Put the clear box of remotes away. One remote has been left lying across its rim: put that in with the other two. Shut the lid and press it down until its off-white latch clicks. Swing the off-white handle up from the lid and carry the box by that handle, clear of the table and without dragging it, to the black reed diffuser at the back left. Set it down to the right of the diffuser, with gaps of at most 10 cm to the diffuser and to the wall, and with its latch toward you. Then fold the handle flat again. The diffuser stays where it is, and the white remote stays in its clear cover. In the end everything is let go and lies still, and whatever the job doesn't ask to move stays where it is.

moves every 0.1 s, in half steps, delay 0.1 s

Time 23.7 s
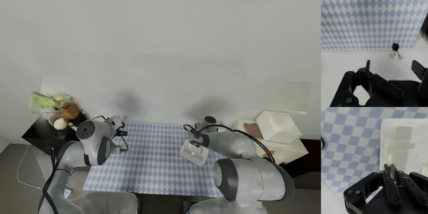C547 R574747370500600500448500415011e567612276 L431680356504588548400500508088e435638205

hold
hold
hold
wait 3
R495496487504500496490
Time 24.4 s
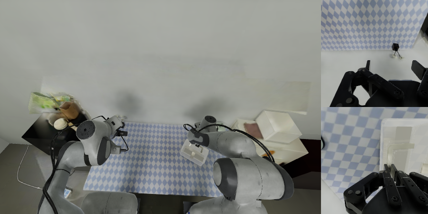C547 R575747371500600500448500415011e567612276 L431680356504588548400500508088e435638205

R492494475508500494490
R492494471515500490490
R490494467521502487490
R491492469524502486490
R491492469525500487490
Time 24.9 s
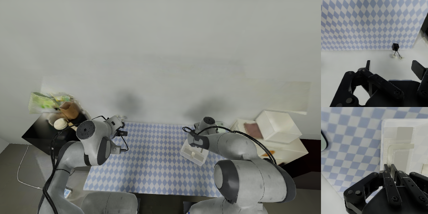C547 R575747371504600504448506415011e567611274 L431680356504588548400500508088e435638205

R492494471525500487490
R492494471525500487490
R493494472525500487490
R494492474524500490490
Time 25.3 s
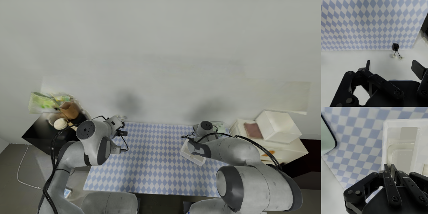C547 R575745371511598515449519416011e567611269 L431680356504588548400500508088e435638205

R495492478524500490490
R495490480524500490490
R494488483526500489490
R493486486526500489490
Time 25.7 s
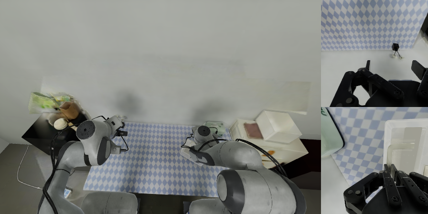C547 R575744370518595525450530419011e566610266 L431680356504588548400500508088e435638205

R492484488526498489490
R493480490525498492490
R492478493525498492490
R488476495525500492490
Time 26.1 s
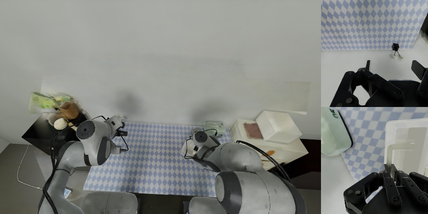C547 R576743371524591534453542422011e564610265 L431680356504588548400500508088e435638205

R486474494527500491490
R484472495527500491490
R482474496527498491490
R481474494525498492490
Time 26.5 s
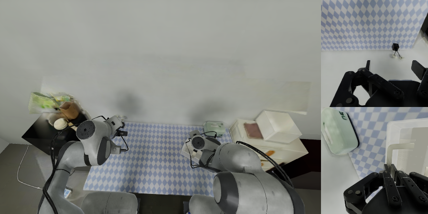C547 R576742371530585543456552427011e563610264 L431680356504588548400500508088e435638205

R482482491521498494490
R483488488518498495490
R483498484501498506540
R480506479486500516540
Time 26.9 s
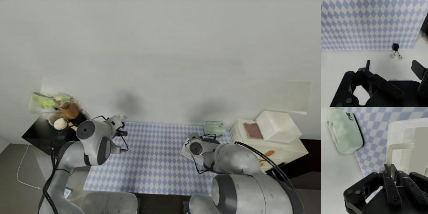C547 R576741371533581549459559431011e561610263 L431680356504588548400500508088e435638205

R476512479471500526540
R470514477462496531535
R470508488457494535525
R468502498454492537515
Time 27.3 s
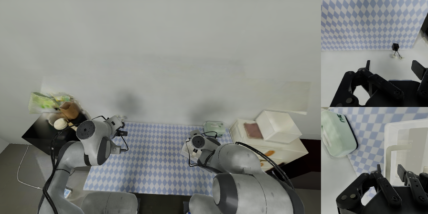C547 R576742370528588538452547426046e563610264 L431680356504588548400500508088e435638205

R474502506449492537505e533502526
R478502518447492538500e526506552
R480506522450492539500e515508571
R485512523453492535500
